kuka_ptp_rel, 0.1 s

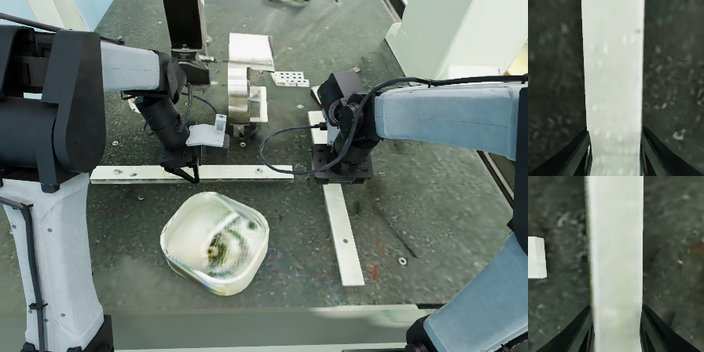R joints 17 95 58 -36 5 16, 338 -145 55, 32 -1 -95, 0 -100 1, 38. L joints -7 121 88 -57 17 83, 385 132 23, -4 -28 -96, -100 1 4, 40. Camera -66 21 553, 63 -5 -77, -3 -100 4

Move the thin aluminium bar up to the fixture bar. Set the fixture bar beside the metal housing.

R: GRIP(0.0)
L: PTP_REL {A1 -0.11, A2 0.26, A3 -0.09, A4 0.31, A5 -0.13, A6 0.01}
L: GRIP(0.0)
